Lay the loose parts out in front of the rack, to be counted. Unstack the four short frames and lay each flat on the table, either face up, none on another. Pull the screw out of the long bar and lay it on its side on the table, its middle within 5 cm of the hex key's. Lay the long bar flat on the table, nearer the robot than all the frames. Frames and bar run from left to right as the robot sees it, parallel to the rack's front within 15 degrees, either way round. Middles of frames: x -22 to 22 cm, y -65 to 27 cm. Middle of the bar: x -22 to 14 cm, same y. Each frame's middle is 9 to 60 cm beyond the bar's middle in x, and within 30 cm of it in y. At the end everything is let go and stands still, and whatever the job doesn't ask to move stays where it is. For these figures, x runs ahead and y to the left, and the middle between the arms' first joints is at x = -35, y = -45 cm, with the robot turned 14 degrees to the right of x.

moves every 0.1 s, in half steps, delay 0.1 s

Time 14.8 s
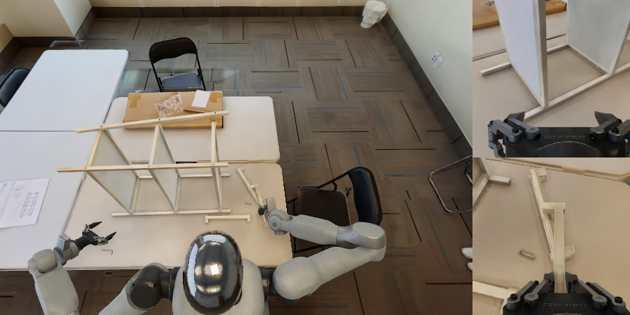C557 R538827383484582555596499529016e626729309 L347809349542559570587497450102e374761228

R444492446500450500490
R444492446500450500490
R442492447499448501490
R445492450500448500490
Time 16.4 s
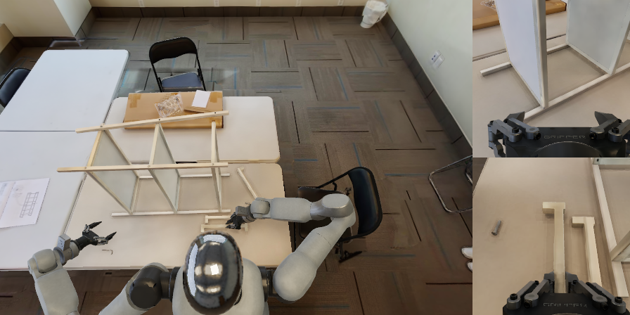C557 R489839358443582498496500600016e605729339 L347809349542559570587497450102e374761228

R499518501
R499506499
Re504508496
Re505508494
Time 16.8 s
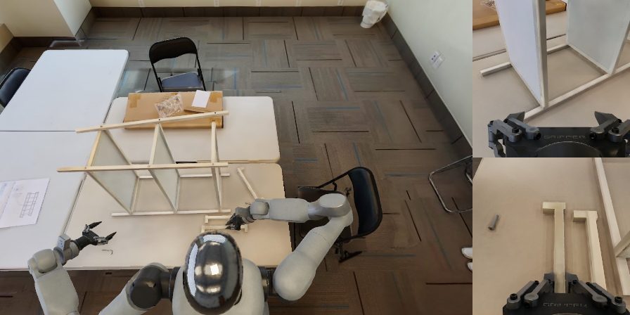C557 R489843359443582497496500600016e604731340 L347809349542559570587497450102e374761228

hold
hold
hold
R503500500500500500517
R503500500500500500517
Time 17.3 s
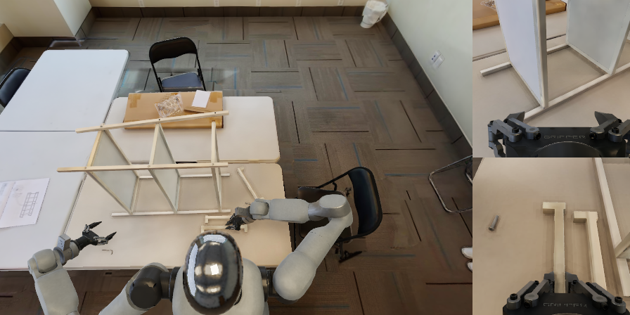C557 R489843359443582497496500600017e605731339 L347809349542559570587497450102e374761228

R506476500500500500515
R511450499500500500505
R528430523503512506519
R544424540506524508518
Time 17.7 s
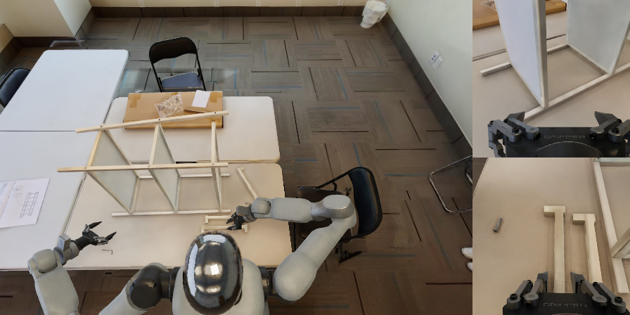C557 R491837359443582498497500600034e608729336 L347809349542559570587497450102e374761228

R555454561506536511513
R551478571509544514500
R557498574508548512500
R556498570506546514500
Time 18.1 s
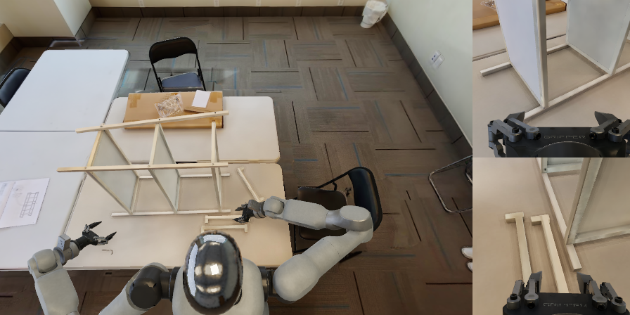C557 R503828375439576522529495596050e619728322 L347809349542559570587497450102e374761228

R557498574506546514500e527528446
R559500575506546514500e522532452
R557500577506548514500
R559500575506548514500
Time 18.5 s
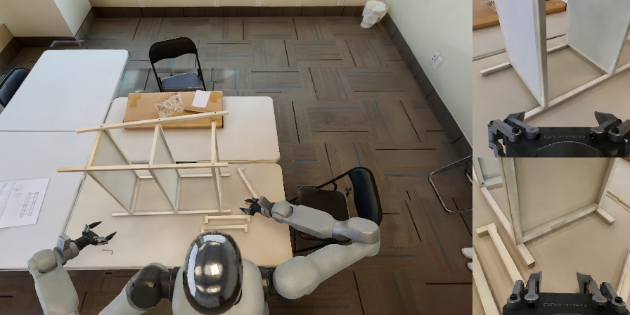C557 R515827391443568547560495580050e623732313 L347809349542559570587497450102e374761228

R554500571508544512500
R554502568508542512500
R544500556506536511500
R535502545503530508500
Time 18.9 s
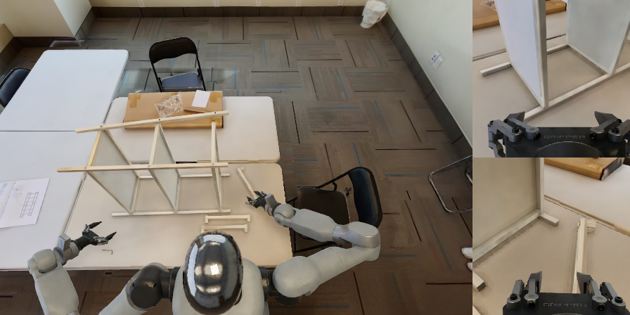C557 R526827405455560566582498557050e624736311 L347809349542559570587497450102e374761228

R521500533503520506500e497522497
R514500523502512504500e498520496
R508502510500506503500
R502500504
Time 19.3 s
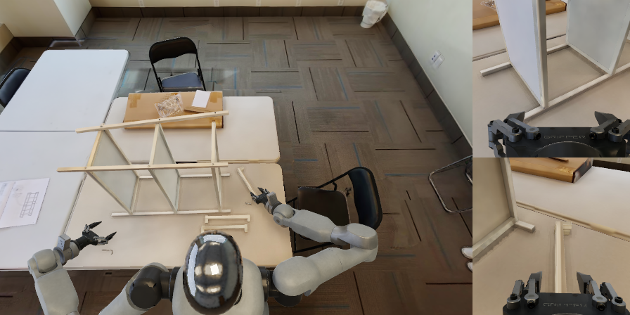C557 R529827409460558571587500549050e623739311 L347809349542559570587497450102e374761228

hold
hold
R494514519
R487530535500496500500
R486542536
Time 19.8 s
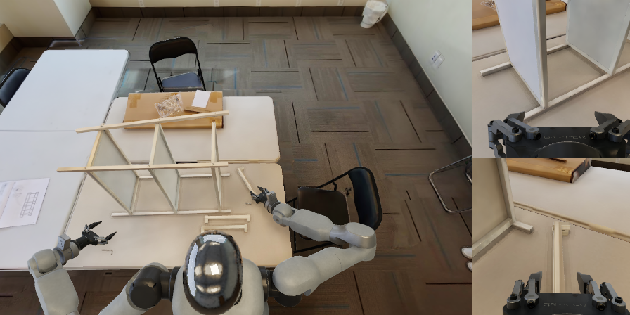C557 R528829412460558571587500549050e622740312 L347809349542559570587497450102e374761228

R493546531
R492542517
R498536509
R500520503
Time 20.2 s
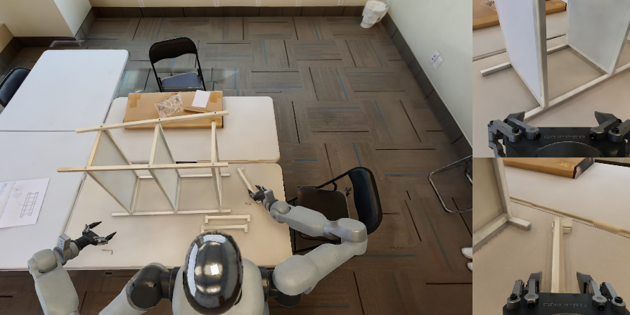C557 R526837418459558571587500550050e618745318 L347809349542559570587497450102e374761228

R500510500
R499502499500498500460e500508494
R499502499500498500460e501508493
R503502500500500500461
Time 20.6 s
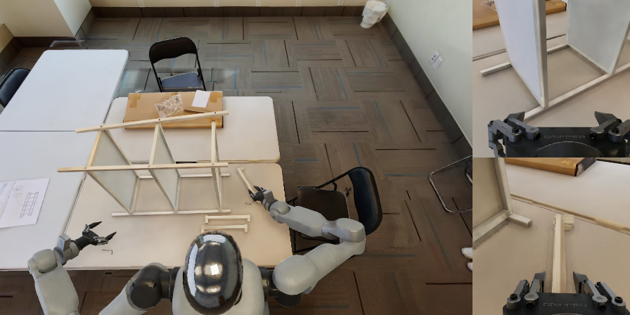C557 R526838417459558570586500551030e617746318 L347809349542559570587497450102e374761228

R503502500500500500480
R503502500500500500485
R503502500500500500485
R503502500500500500485
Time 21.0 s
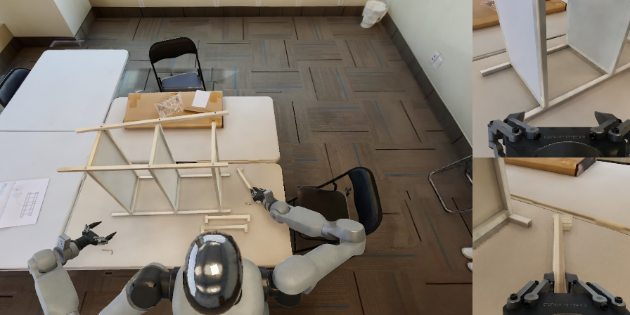C557 R526838418458557570586500551016e618745317 L347809349542559570587497450102e374761228

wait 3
R501474499
R501446499
R495434458504488498490
R491442415507474498490
R495478379504464498490
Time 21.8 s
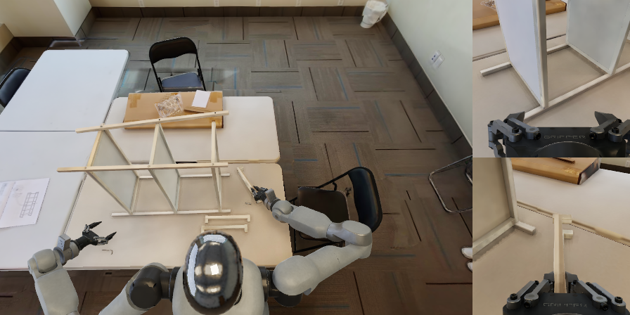C557 R526828409453557568581497558016e623741310 L347809349542559570587497450102e374761228

R494492370504462498490e537476415
R498500366506462497490e532478415
R495500366504464498490
R491502367504462498490
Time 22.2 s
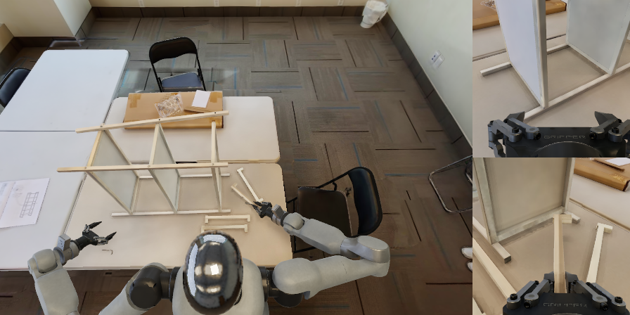C557 R526828386439556556564493577016e629735297 L347809349542559570587497450102e374761228

R486502368506460497490
R463502377506460497490
R438500387506460497490
R401498418504464498490
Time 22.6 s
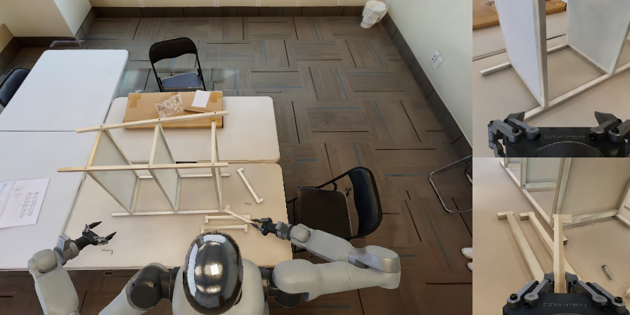C557 R521829360427556539538487591016e631731289 L347809349542559570587497450102e374761228

R377500447503470500490e481558550
R362496482504476501490e468580571
R363496505503482503490
R361494519503484503490
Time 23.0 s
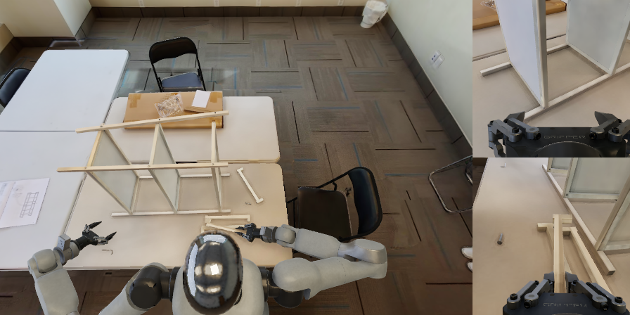C557 R494830352421557524518485597016e625744301 L347809349542559570587497450102e374761228

R364496525503486503490
R365494529504488501490e422582583
R365498529503488500490e413580575
R362496526501488501490
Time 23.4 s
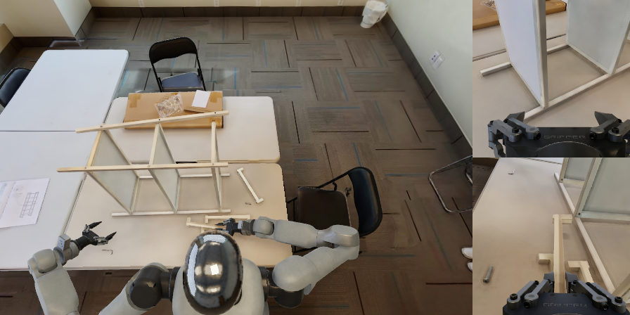C557 R471831356420557518510483598016e612757317 L347809349542559570587497450102e374761228

R365498526503488500490
R367498527504488501490
R368498529504488501490e385546558
R380506528503488500490e387540546
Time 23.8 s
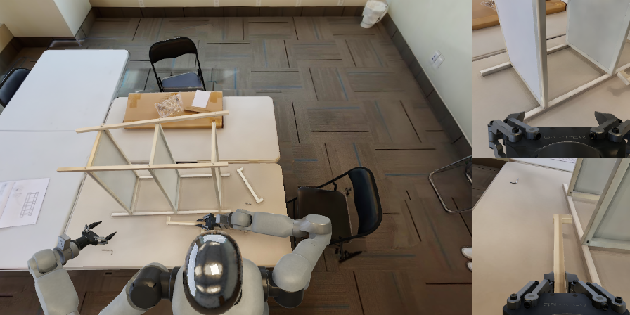C557 R444832361419557512501482598016e592768332 L347809349542559570587497450102e374761228

R388510525500490500490
R433534517
R474550511
R499554501
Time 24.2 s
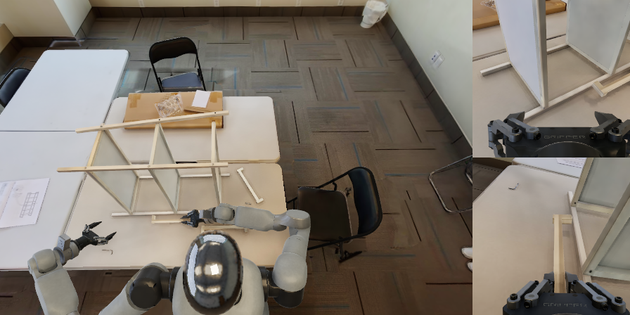C557 R427838365418557508496481598016e574774338 L347809349542559570587497450102e374761228

R497536497
R496512499
Re498508493
hold
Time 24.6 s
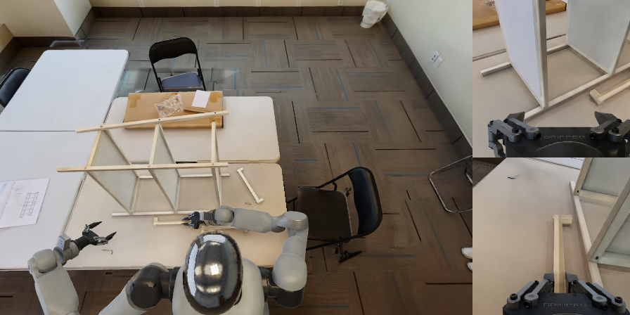C557 R427842365418557508496481598016e573776337 L347809349542559570587497450102e374761228

hold
hold
hold
R499498499500500500517
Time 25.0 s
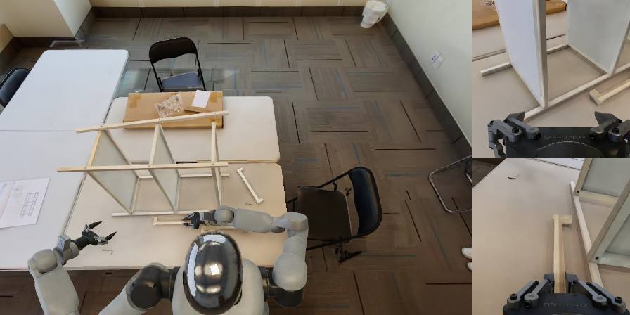C557 R427842365418557508496481598016e573777337 L347809349542559570587497450102e374761228

R499498499500500500517
R510472498501500501514
R521446498501500501505
R558432502499510501519
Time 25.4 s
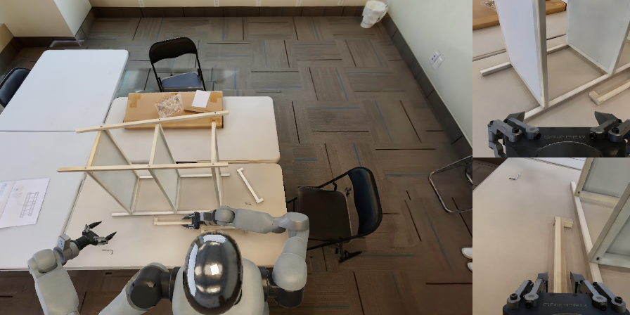C557 R429838364418557508496481598031e578775335 L347809349542559570587497450102e374761228

R589434500499518501519
R617462496496526502513
R626484493493532502500
R631498493492534500500e603492396
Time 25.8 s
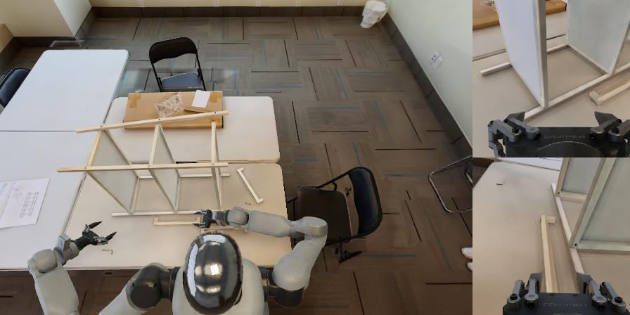C557 R448831366420557519512483598049e593772327 L347809349542559570587497450102e374761228

R630494494493534502500e594484394
R631494508493536502500
R628496517493536502500
R625496535493538502500
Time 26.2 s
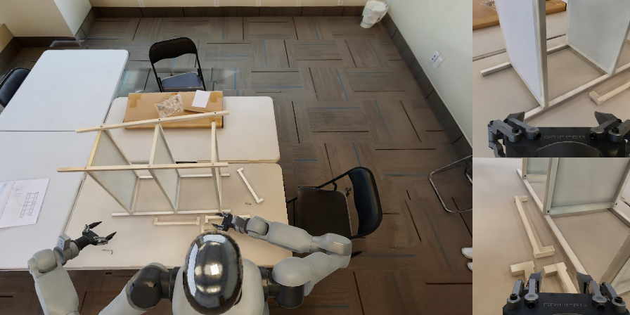C557 R475831367427558536537489592050e611767308 L347809349542559570587497450102e374761228

R622498547493538502500
R613496566494538500500
R608498577494538500500e521484459
R598496592494536500500e509498473
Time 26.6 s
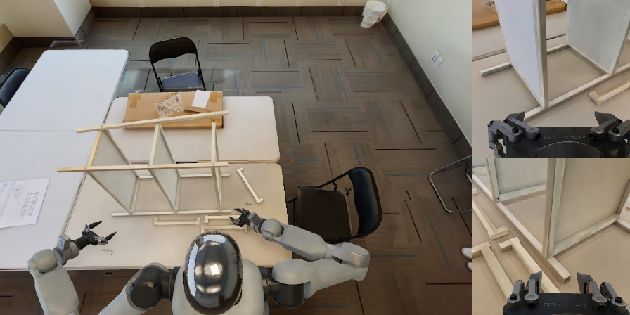C557 R499831378439560551561494579050e620760297 L347809349542559570587497450102e374761228

R596502599493536499500
R588498602494534500500
R582498600496534502500
R569496587497528500500
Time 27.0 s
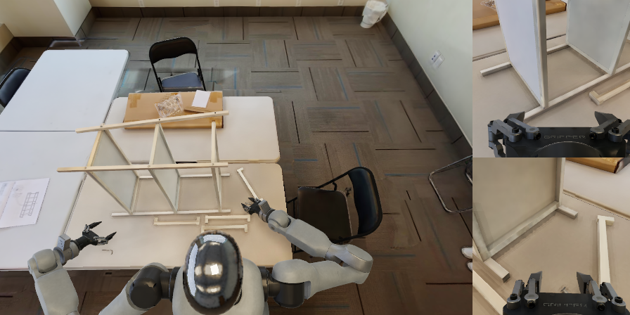C557 R520831399455563563581499559050e621760295 L347809349542559570587497450102e374761228

R557496571497522500500
R541496551499516499500
R527496536500512500500
R509496517
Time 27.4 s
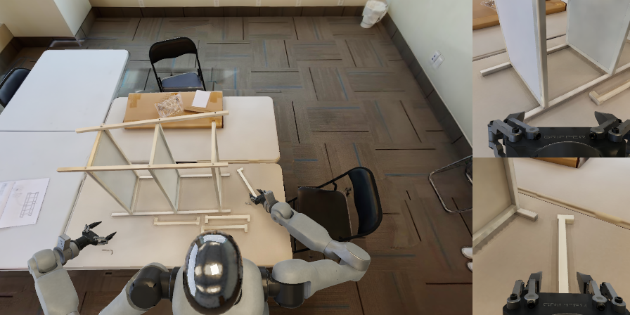C557 R529831409463565567587500549050e620761297 L347809349542559570587497450102e374761228

R503496508
R499496504
R499496504
R500496503
R500496503
R500496503
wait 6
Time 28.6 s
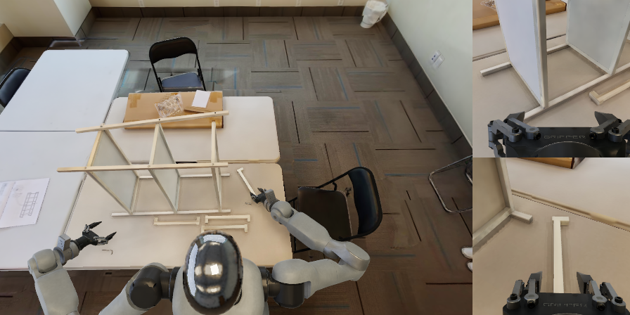C557 R529831410463564567588500548050e619762298 L347809349542559570587497450102e374761228

hold
R491516516500498500500
R481532529
R481546529499498499500
R486552525
R492544517
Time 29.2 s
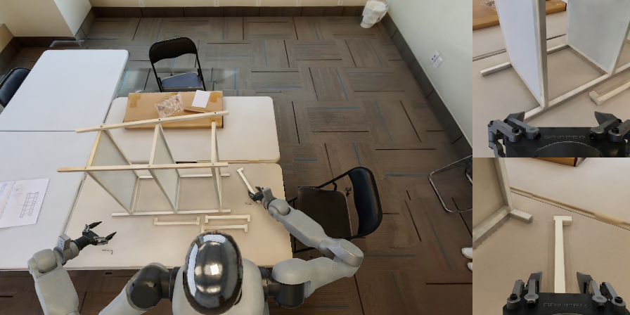C557 R526837415463564567587500549050e615766302 L347809349542559570587497450102e374761228

R496538507
R499522501
R499512499e503492508
R499504499500498500460e506488508
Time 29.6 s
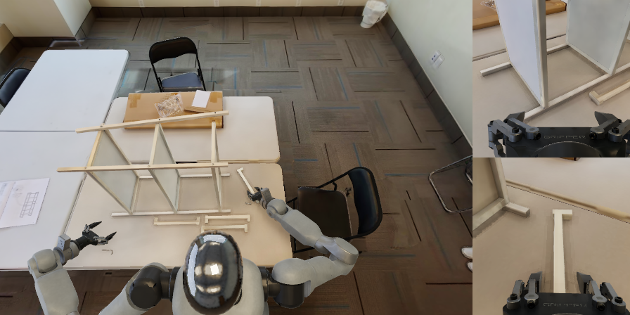C557 R525842417462565566587500549050e613768304 L347809349542559570587497450102e374761228

R503502500500498500460
R504504498500500500461
R503504497500500500480
R501504496499500499485
